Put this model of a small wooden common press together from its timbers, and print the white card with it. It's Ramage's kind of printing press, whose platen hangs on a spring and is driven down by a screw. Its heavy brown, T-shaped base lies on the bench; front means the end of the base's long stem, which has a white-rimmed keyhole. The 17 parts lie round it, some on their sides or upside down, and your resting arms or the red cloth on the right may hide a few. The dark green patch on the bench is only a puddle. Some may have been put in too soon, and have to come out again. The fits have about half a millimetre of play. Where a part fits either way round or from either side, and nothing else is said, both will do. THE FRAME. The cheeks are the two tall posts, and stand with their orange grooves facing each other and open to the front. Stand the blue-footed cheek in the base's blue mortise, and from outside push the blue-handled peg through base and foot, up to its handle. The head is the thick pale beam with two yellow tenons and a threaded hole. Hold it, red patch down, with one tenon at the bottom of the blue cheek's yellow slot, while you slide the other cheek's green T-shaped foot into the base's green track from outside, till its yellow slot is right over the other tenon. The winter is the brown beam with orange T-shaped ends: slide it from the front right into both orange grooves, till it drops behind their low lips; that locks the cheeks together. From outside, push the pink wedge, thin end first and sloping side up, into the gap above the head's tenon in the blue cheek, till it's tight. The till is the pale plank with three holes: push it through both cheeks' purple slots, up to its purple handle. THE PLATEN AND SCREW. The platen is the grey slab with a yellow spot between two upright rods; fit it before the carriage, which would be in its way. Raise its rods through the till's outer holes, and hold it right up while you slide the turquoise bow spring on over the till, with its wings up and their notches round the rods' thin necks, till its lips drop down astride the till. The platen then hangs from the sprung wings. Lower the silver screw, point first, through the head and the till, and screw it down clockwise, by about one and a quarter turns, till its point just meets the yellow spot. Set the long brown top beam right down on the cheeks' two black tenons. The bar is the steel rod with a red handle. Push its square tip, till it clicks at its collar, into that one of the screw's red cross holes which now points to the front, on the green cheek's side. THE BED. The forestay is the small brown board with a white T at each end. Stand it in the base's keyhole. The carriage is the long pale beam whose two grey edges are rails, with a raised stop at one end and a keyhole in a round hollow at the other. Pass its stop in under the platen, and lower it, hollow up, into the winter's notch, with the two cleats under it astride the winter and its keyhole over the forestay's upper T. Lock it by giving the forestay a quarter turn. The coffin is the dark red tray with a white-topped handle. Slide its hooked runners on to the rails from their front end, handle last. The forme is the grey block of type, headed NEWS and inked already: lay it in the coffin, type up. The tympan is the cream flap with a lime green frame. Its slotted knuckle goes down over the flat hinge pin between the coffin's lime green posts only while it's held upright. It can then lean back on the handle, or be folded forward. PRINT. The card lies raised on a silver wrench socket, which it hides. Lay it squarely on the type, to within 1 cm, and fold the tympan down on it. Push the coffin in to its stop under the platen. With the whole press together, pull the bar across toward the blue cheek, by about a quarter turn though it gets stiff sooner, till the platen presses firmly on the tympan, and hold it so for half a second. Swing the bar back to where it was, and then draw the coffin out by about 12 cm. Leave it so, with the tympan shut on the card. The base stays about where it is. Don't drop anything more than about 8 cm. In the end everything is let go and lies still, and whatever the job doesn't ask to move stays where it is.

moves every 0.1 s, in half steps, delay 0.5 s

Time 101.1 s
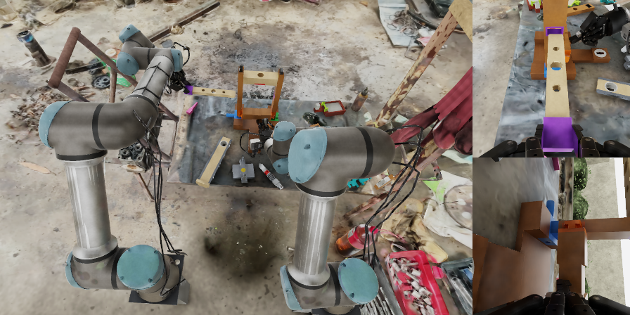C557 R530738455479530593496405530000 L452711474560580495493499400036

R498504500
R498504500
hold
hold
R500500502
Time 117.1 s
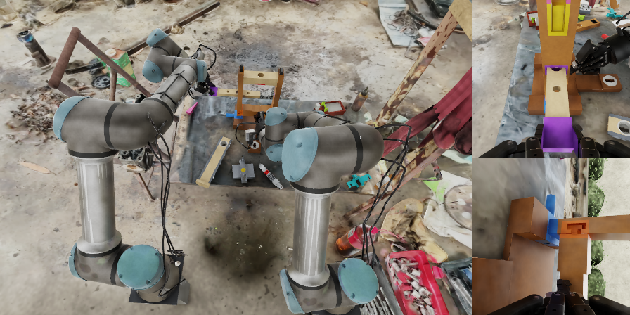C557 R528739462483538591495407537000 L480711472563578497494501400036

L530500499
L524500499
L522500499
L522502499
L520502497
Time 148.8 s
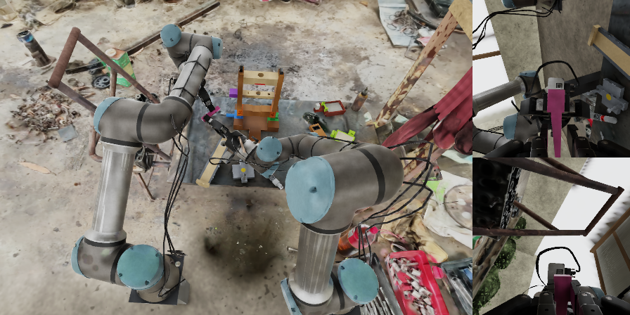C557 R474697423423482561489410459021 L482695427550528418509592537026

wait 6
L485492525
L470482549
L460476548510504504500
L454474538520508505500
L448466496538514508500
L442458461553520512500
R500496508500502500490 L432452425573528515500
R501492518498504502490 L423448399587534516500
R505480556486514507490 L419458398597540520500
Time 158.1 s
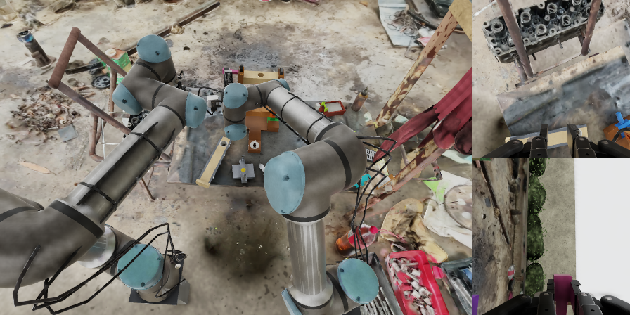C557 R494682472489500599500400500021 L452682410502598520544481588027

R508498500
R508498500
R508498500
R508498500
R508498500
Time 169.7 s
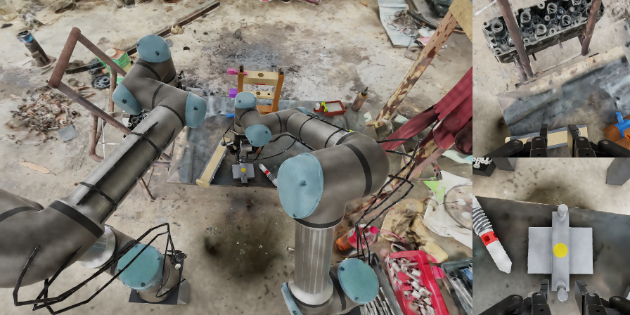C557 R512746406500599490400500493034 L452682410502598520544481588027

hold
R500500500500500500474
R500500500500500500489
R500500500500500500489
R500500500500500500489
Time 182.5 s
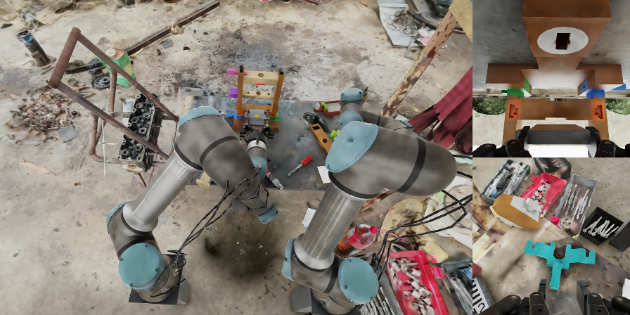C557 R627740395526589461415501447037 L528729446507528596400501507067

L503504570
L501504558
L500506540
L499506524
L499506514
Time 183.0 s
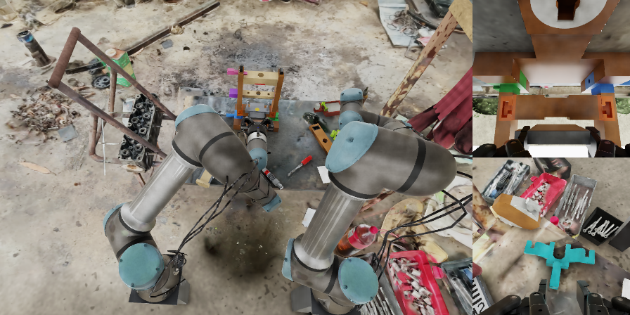C557 R627740395526589461415501447037 L529729457507528596400500507067

L498504508
L498504504
L498504504
L498504502
L500504502
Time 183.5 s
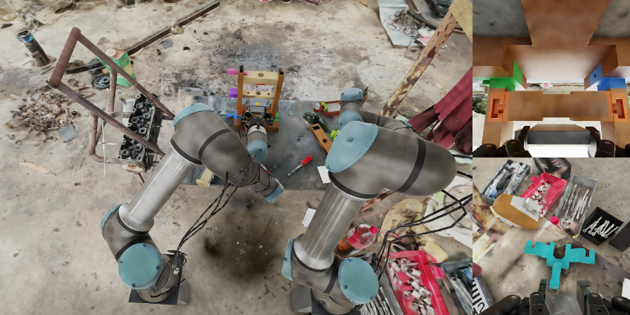C557 R627740395526589461415501447037 L529729463507528596400500507067

hold
hold
L500498500
L500496498
L500494498
L500492498
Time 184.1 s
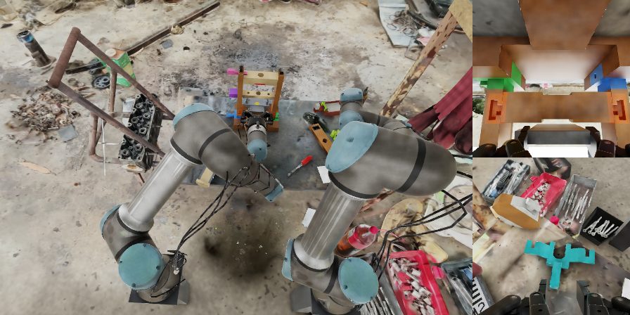C557 R627740395526589461415501447037 L529730464506528596400500507067

L500490498
L500490498
L500490500
L500490500
L500490500
L500490500
L500488498
L500490498
L500488498
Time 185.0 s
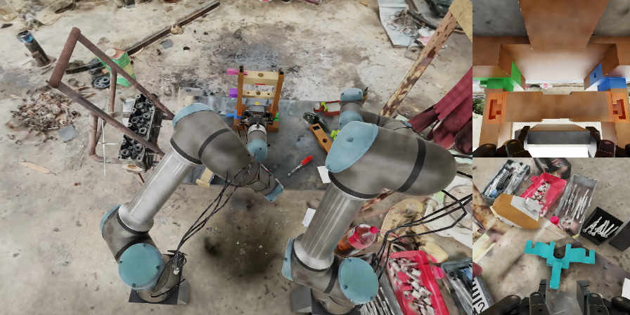C557 R627740395526589461415501447037 L529729464506529596400499507067

L500488498
L500490500
L500492500
L500494500
L500494500
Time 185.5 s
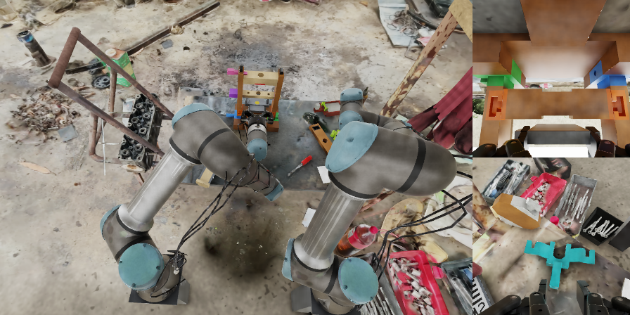C557 R627740395526589461415501447037 L529728464506529596400500507067

L500494500
L500494500
L500496500
hold
hold
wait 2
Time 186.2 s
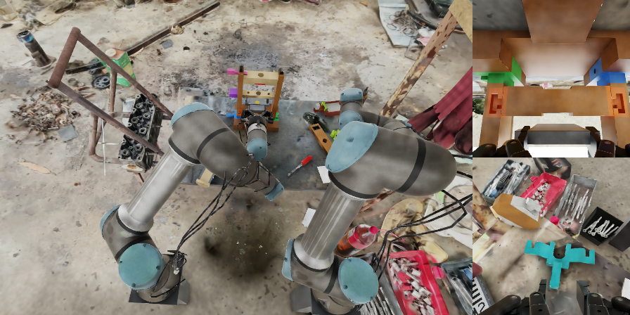C557 R627740395526589461415501447037 L529727464506528596400500507067

L500490498
L500478500
L500468500
L500460500
L500456500
L500454500
L500466500
L500476500
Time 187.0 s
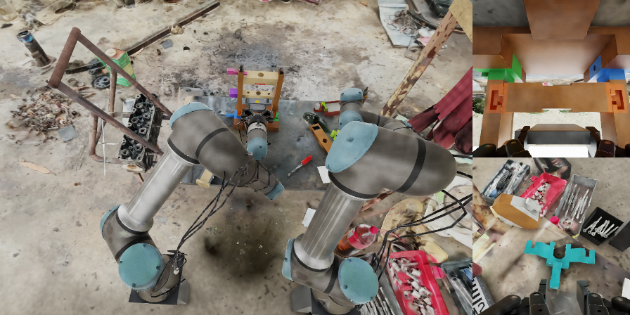C557 R627740395526589461415501447037 L529725464507528596400500507067

L500488500
L500494500
hold
hold
hold
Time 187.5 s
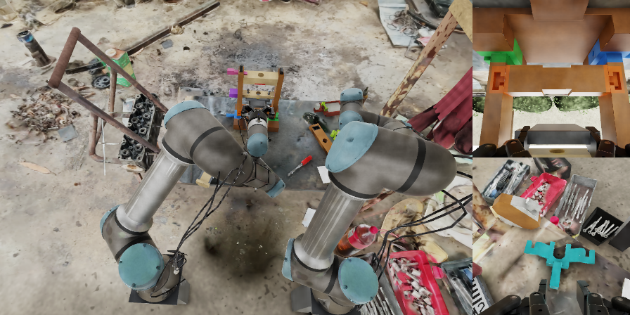C557 R627740395526589461415501447037 L529719464507528596400500507067

L500500500
L500498500
L500496500
L500496500
L500494500
L500494500
L500494500
L500494500
L500496500
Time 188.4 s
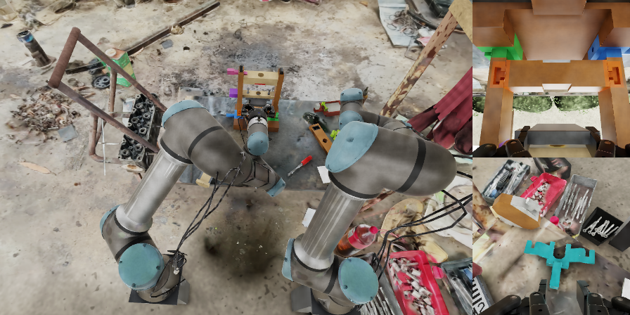C557 R627740395526589461415501447037 L529718464507528596400500507067

hold
hold
hold
hold
R508520492
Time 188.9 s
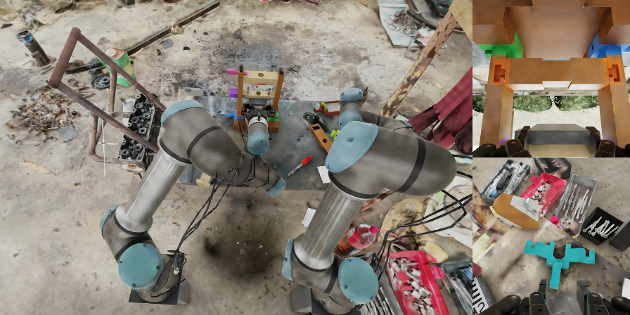C557 R627740395526589461415501447037 L529717464507528596400500507067

R515540485
R523554481
R527562479
R525556481
R521548483
R515536487
R512526489
R508516494
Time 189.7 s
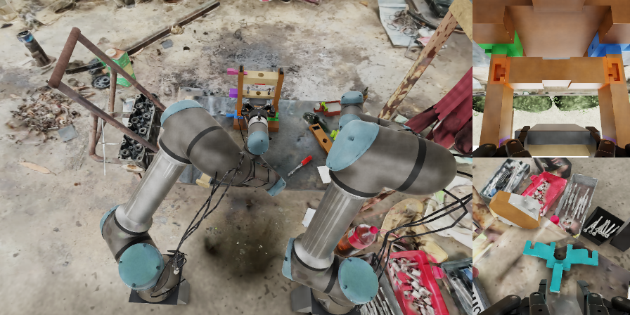C557 R629744394526589462415501447037 L529717464506528596400500507067

R504510496
R502506498498500498463
R502504498498500498463
R502502500500500498463
hold
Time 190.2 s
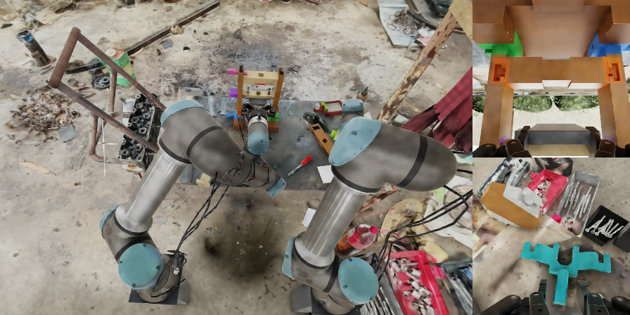C557 R632750391526589462415501447037 L529717464506528596400500507067

R500500500500500500471
R500500500500500500486
R500500500500500500486
R500500500500500500486
hold
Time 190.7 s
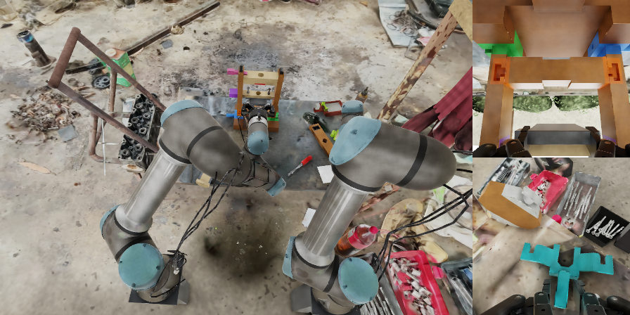C557 R632751391526588461415502447014 L529717464506528596400500507067

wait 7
R500462500
R498424498
R494372498
R490330496
R474306495500488500490
R462292492500476498490
R440290491500456498490
R421292490502440496490
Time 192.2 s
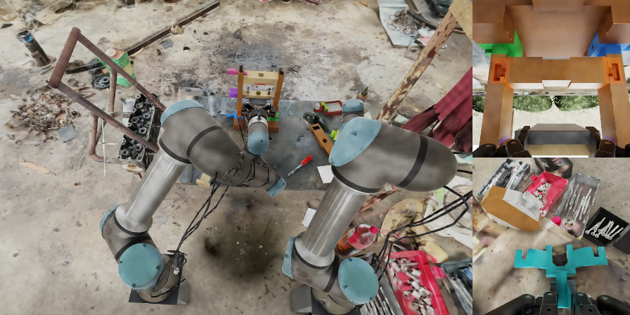C557 R632746391526588461415502447014 L529717464506528596400500507067

R398304493502424496490
R380314496502414496490
R360330500502404496490
R344344507500398494490
R329362516500392494490
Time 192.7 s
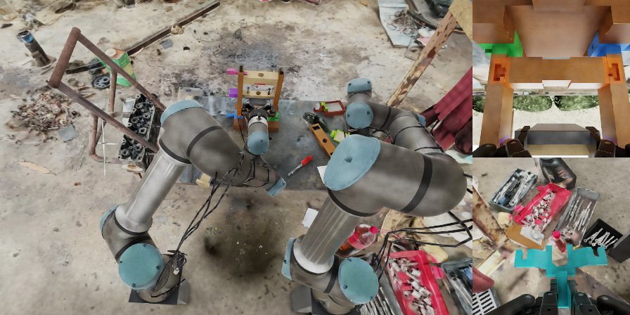C557 R626717390531588464422502437014 L529717464506528596400500507067

R317378522500390494490
R307398533502386494490
R302412543502384494490
R298432557502382494490
R297448567502382494490
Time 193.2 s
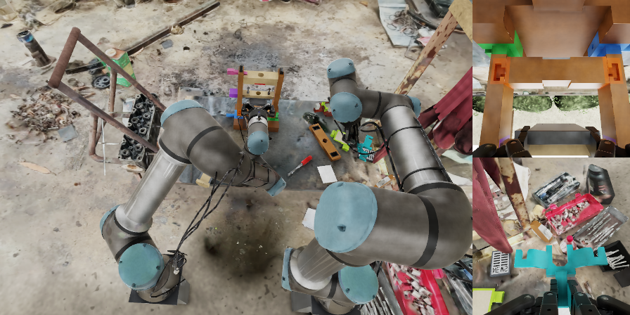C557 R606691391546587483460503408014 L529717464506528596400500507067

R300468581502380494490
R302484593502380494490
R309506609502380494490
R315524623502382494490
R332544636502384494490
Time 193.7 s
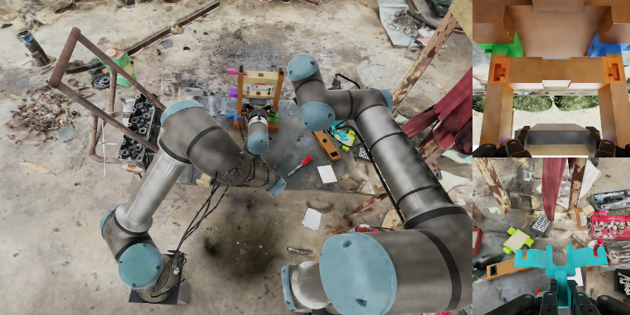C557 R577678397549586513520504402014 L529717464506528596400500507067

R347560649502388494490
R369576660502394494490
R388588669502398494490
R416602672504412494490
R438612673504422496490
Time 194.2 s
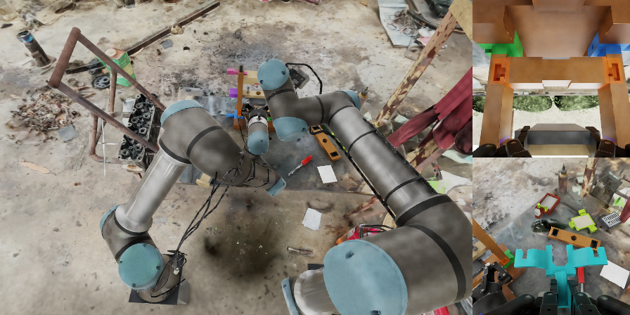C557 R548678413534585540573503432014 L529717464506528596400500507067

R461616654502446496490
R478614635502466498490
R490586597502482498490
R497558562502492500490
R500532534
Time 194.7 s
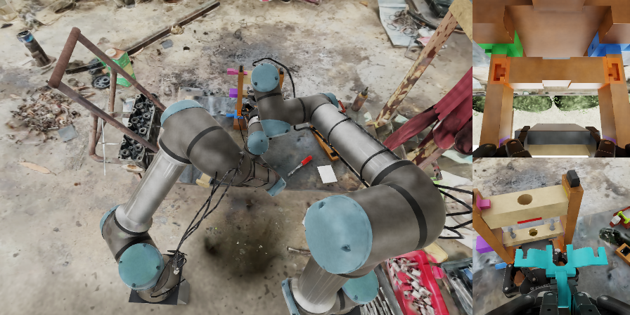C557 R531691438511584553598501479014 L529717464506528596400500507067

R499514518
R500506510
R500502506
hold
hold
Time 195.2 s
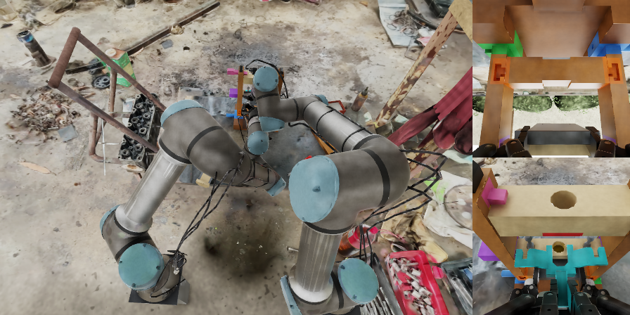C557 R528705453504584555600500493014 L529717464506528596400500507067

hold
hold
hold
R500500498498500500490
R500502500496500502490
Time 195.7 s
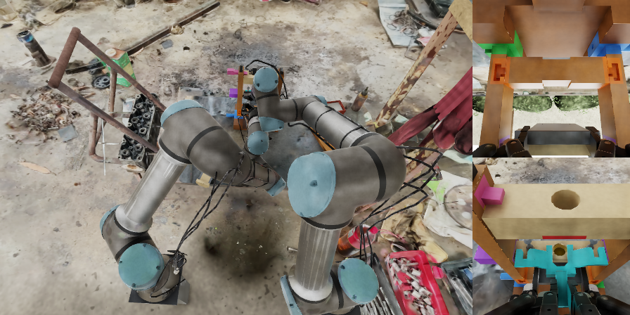C557 R528706455504583555600500493014 L529717464506528596400500507067

R500504500494502502490
R500506500494502502490
R500506502494504502490
R500508504494504502490
R500508504
R500506506
R500506508
R500504508
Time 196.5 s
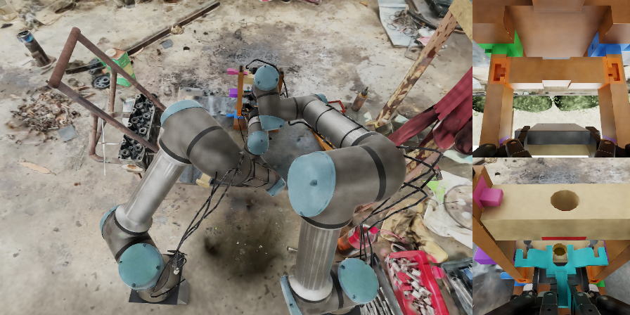C557 R528706455503585553600501492014 L529717464506528596400500507067

R500504506
R500502506
R500502506
R500502508
R500502506
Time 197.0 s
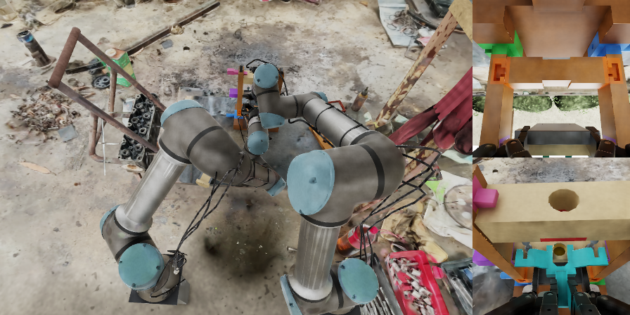C557 R528706456503586552600501491014 L529717464506528596400500507067

R500502506
R500502506
R500502508
R500502506
R500502506
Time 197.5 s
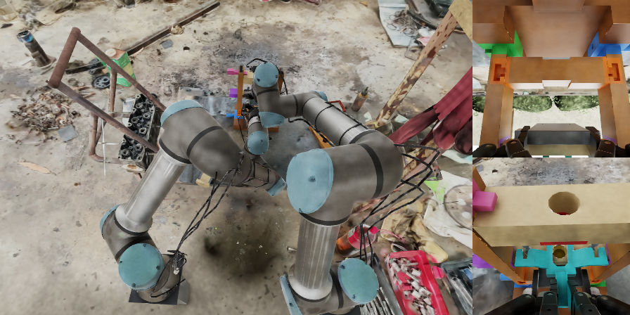C557 R528706457503586551600501491014 L529717464506528596400500507067

R500502506
R500502506
R500500506
R500500508
R500500506
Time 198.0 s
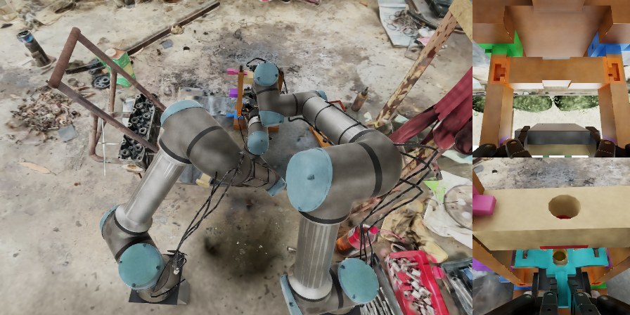C557 R528707458503586551600501491014 L529717464506528596400500507067

R500502506
R500502506
R500502506
R500502506
R500500506
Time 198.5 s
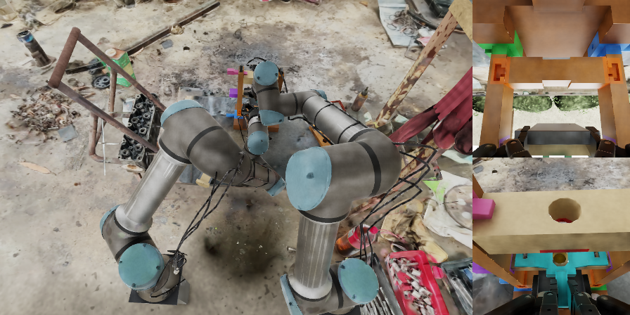C557 R528706459503586551600501491014 L529717464506528596400500507067

R500500506
R500502506
R500502504
R500504504
R500506502
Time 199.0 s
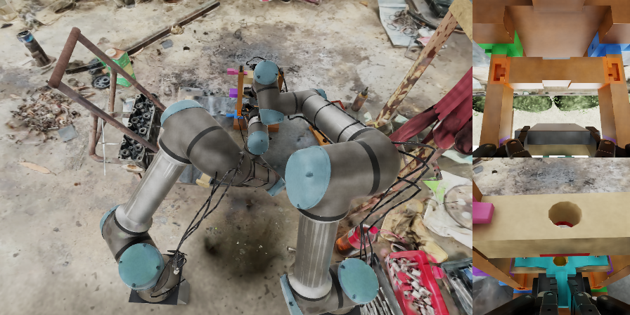C557 R528706459503586551600501491014 L529717464506528596400500507067

R500506502
R500508502
R500506500
R500504500
hold
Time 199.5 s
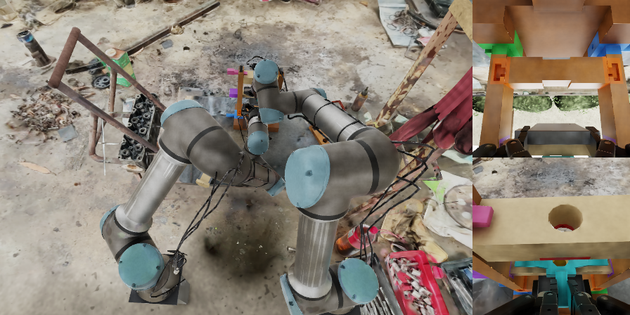C557 R528707460503586551600501491014 L529717464506528596400500507067

hold
hold
hold
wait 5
R500500500500500500516
R500500500500500500516
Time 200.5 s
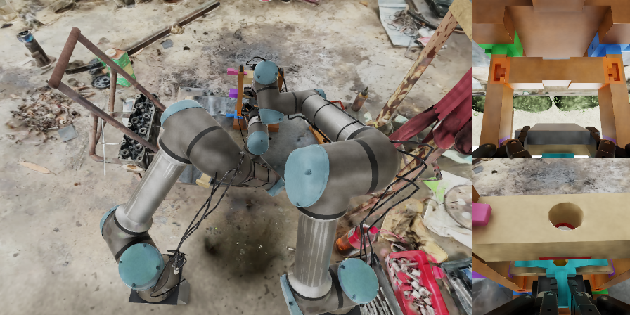C557 R528707460503586552600501491014 L529717464506528596400500507067

R500500500500500500516
R500500500500500500516
R500500500500500500516
hold
hold
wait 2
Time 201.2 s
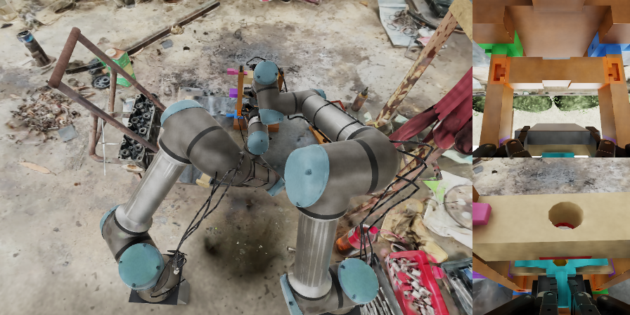C557 R528707460503586552600501491029 L529717464506528596400500507067

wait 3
R500486492
R499470482
R499456474
R496442466
R497452472
R499466480
R499478488
R500488494
R500492496
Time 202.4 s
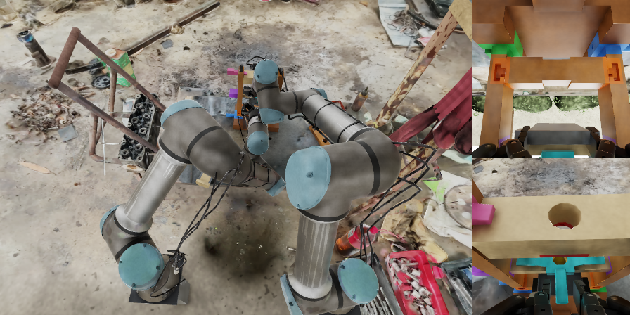C557 R528704458503586551600501491030 L529717464507528596400500507067

R500494498
R500496498
hold
hold
L500502500
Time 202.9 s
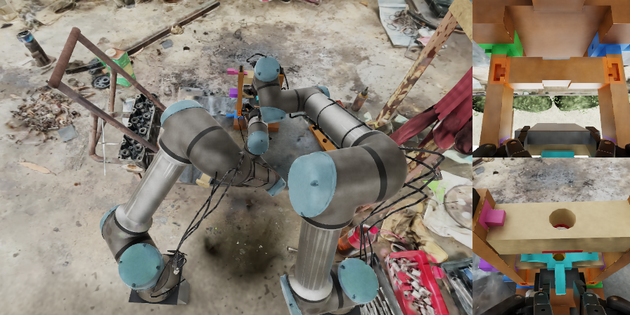C557 R528701456503586551600501491030 L529717464507528596400500507067

hold
L500504500
L500506500502502500490
L500508500
L500508500
L500510500
L500510500
L500510500
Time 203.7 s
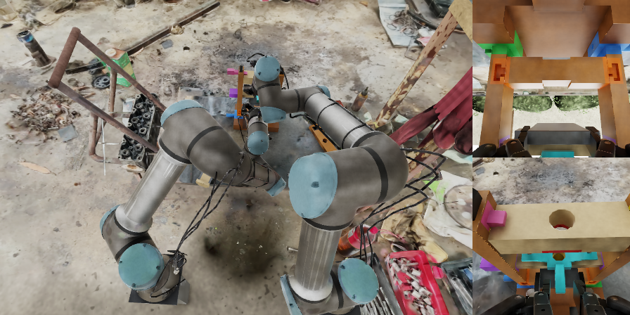C557 R528700456503586552600501491030 L529717464507528596400500507067

L500508500
L500508500
L500508500
L500506500
L500500500
